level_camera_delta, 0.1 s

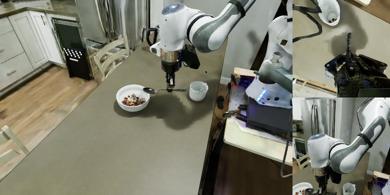R 105 496 613, 7 100 7, -1 7 -100, 9. Camera 620, 0 67 74, 100 0 0

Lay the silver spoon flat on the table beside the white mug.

R544495486497528511491
